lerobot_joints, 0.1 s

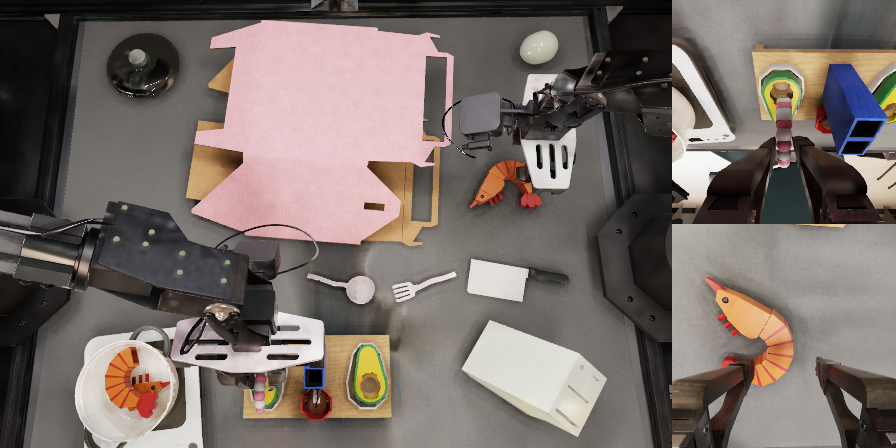R joints -34 -9 48 -3 49 -30, 148 -263 45, 2 1 -100, 100 -3 2, 48. L joints -10 11 14 -23 65 -89, -145 86 109, -38 0 -92, 0 -100 0, 13. Camera -107 -8 698, 24 1 -97, -1 -100 -1
{"right_j1.pos": -33.7, "right_j2.pos": -8.9, "right_j3.pos": 48.0, "right_j4.pos": -3.1, "right_j5.pos": 49.3, "right_j6.pos": -30.1, "right_grip.pos": 92, "left_j1.pos": -9.9, "left_j2.pos": 11.2, "left_j3.pos": 13.9, "left_j4.pos": -23.0, "left_j5.pos": 65.3, "left_j6.pos": -88.5, "left_grip.pos": 25}

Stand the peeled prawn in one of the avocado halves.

{"right_j1.pos": -33.6, "right_j2.pos": -4.8, "right_j3.pos": 49.5, "right_j4.pos": -1.8, "right_j5.pos": 46.0, "right_j6.pos": -29.6, "right_grip.pos": 94, "left_j1.pos": -10.8, "left_j2.pos": 12.3, "left_j3.pos": 14.4, "left_j4.pos": -21.6, "left_j5.pos": 64.3, "left_j6.pos": -88.7, "left_grip.pos": 0}
